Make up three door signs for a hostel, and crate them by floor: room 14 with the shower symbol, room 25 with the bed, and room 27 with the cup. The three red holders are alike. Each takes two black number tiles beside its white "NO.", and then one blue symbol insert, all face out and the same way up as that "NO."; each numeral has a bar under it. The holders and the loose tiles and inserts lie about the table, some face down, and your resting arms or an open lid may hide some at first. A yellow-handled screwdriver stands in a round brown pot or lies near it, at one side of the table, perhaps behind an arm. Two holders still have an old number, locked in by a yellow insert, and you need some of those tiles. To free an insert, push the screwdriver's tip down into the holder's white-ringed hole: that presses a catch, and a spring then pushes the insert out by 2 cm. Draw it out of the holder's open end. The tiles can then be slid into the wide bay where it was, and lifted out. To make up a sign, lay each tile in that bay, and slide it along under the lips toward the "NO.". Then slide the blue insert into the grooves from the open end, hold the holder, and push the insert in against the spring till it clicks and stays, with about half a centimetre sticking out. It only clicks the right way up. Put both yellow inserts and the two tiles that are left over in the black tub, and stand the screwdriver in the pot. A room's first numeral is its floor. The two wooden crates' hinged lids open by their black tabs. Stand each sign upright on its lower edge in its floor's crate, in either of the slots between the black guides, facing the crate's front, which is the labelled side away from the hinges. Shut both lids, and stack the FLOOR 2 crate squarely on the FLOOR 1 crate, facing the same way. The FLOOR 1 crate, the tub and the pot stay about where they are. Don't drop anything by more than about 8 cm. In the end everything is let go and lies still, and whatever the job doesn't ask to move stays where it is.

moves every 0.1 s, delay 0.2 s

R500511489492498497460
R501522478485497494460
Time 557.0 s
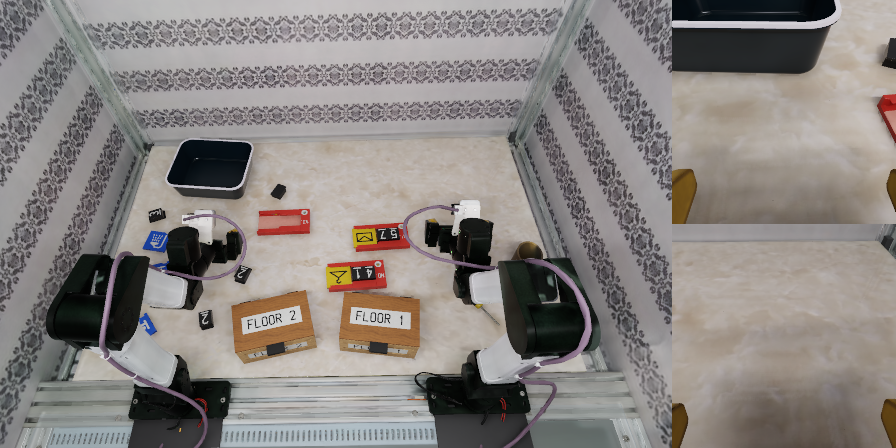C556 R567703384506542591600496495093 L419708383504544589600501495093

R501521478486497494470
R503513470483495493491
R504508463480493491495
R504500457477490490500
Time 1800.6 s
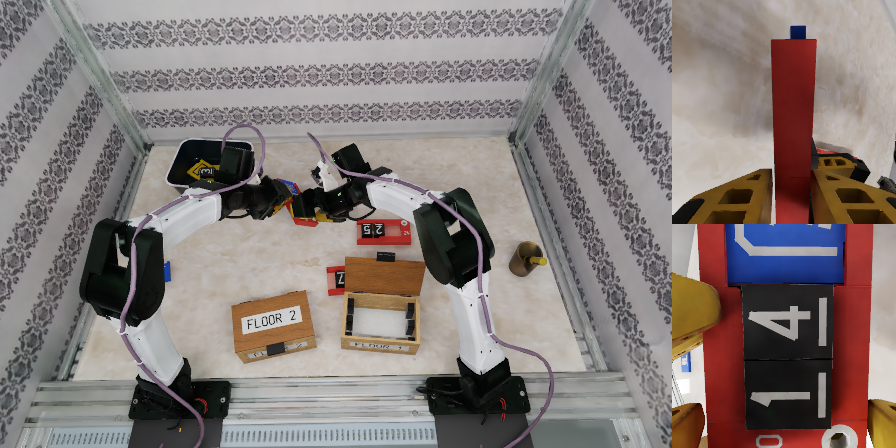C556 R475700386421562503558572538070 L466694395552571547567431528016

R500499499499499501490
R500499499499499501490
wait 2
L500499501500500500522
L500500501500500500522
R500499498 L500500501500500501515
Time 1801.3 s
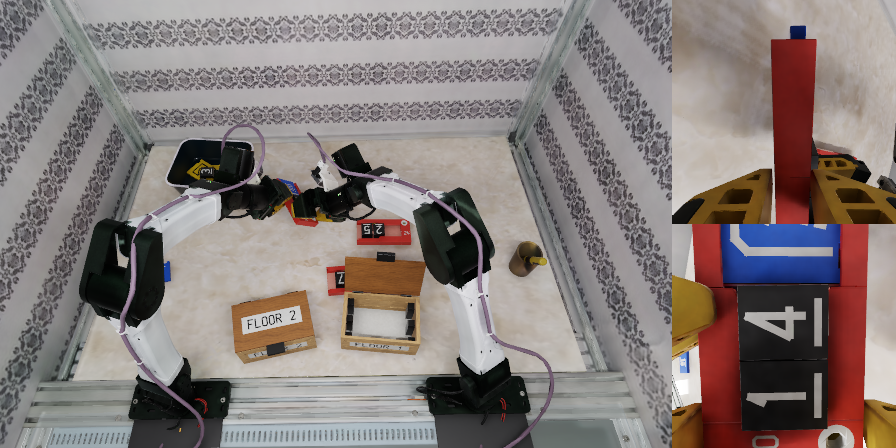C556 R475700386421562503558572538070 L466693395553570548567431528022

R499497499 L499504500
R499496500 L499505499
R499496500 L499505499
R499497501 L492502492496500502500
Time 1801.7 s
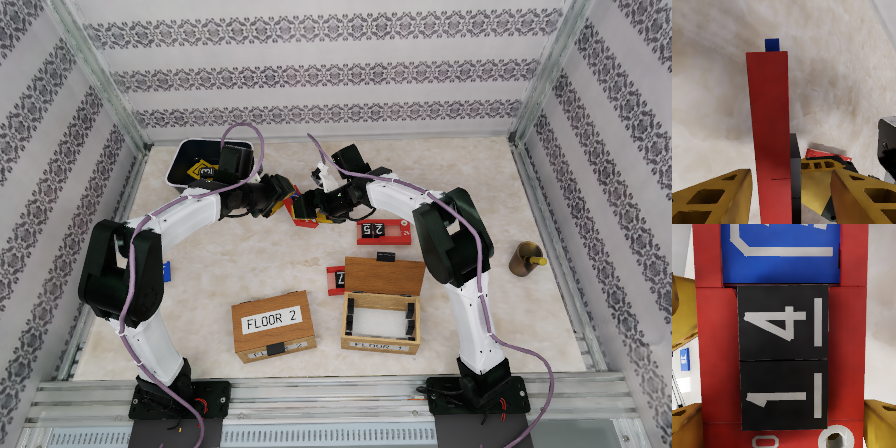C556 R475701385421561502558573537070 L466692395553569549567430526036

R499498500 L485500485494500503500
R500498501 L478491479495500503500
R500498501 L476483477497500502500
R500498501 L474483478498500502500
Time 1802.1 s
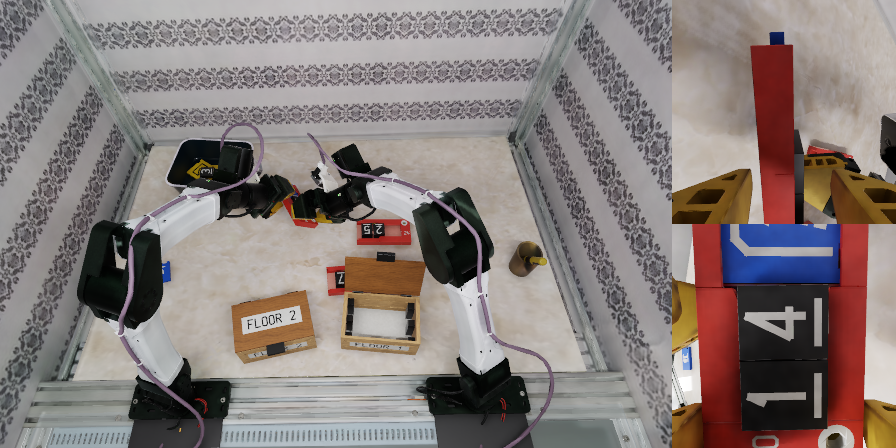C556 R475700385421561502557573537070 L465690393553571547567431528036

R500498501 L479495481496500503500
R500498501 L483504483495499503508
R500498501 L486508486495499503508
R499498500 L486506489497498503500
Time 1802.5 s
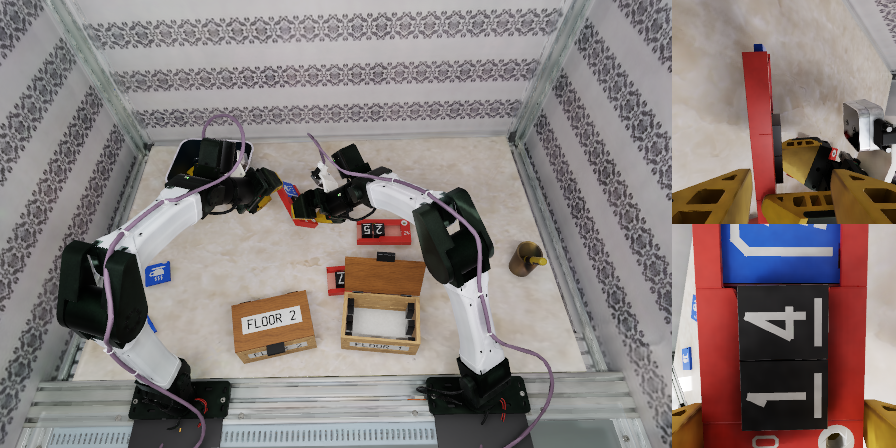C556 R475700385421561502557573537070 L460681390552568551566430526040

R500498500 L489509492498498503500
L493515494497499503500
L495522495495499503500
L497525496495500503500
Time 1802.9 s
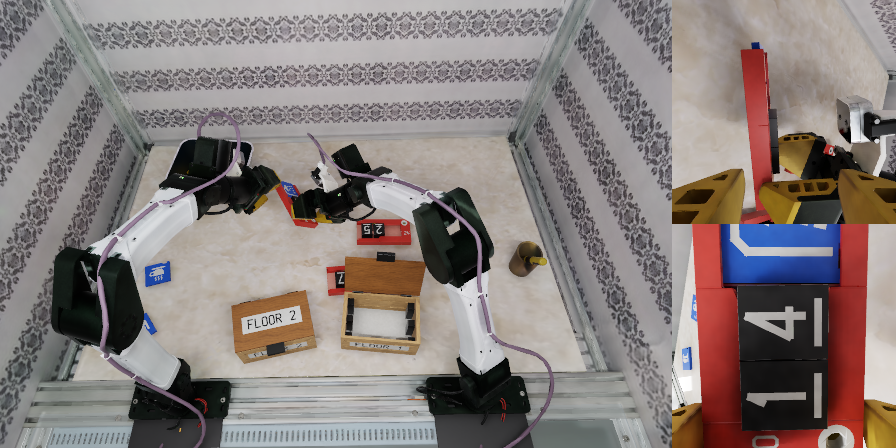C556 R475700385421561502557573537070 L459678390552567552566429525044

L498526498495499503500
L498527499495499503500
L497527499495499503500
L497527498495499503500
L497527498495499503500
L497527498495499503500
L497527498495499503500
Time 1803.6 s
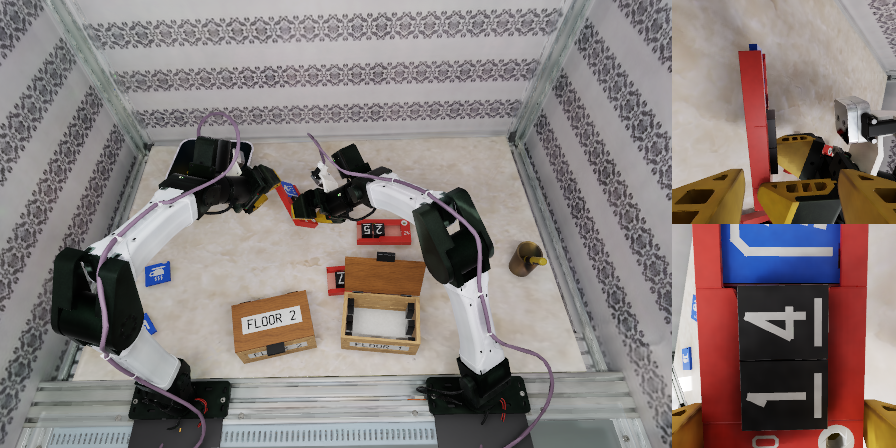C556 R475700385421561502557573537070 L460678390552567553566429525044

L497524498495499503500
L497515499497499503500
L498505500
hold
